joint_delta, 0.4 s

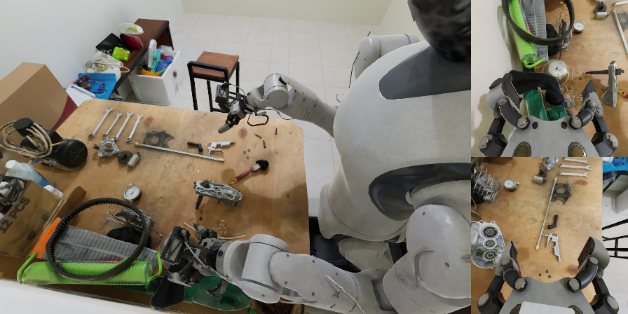R joints -88 -80 92 -127 -78 -3 64, 459 -234 196, 81 13 -57, 16 -99 0, 121. L joints 90 -84 -94 -127 78 -7 -64, 455 249 210, 81 -11 -58, -15 -99 -1, 121. Camera 304 355 812, 9 -57 -82, -99 -15 0

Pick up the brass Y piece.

L482470573511573557433445
